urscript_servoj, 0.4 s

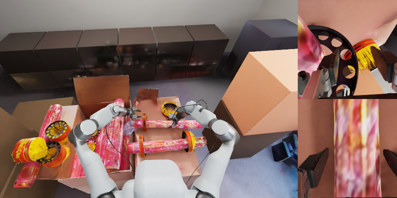R joints -130 -59 64 65 71 2 -56, 597 -156 793, 6 46 -89, 100 0 6, 80. L joints 129 62 -61 -68 105 22 -33, 670 94 843, 31 -71 -64, 91 3 41, 44. Camera -52 35 1901, 65 -1 -76, -1 -100 1
servoj([-2.2663, -1.0371, 1.1203, 1.1411, 1.2371, 0.0417, -0.9692]) # right
rq_move(51) # right
servoj([2.2594, 1.0756, -1.0559, -1.1904, 1.8281, 0.3896, -0.5740]) # left
rq_move(143) # left

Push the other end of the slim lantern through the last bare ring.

servoj([-2.2322, -1.0228, 1.1157, 1.1456, 1.2361, 0.0376, -1.0003]) # right
servoj([2.0820, 0.9421, -1.0195, -1.4173, 1.6961, 0.1575, -0.5323]) # left
rq_move(126) # left
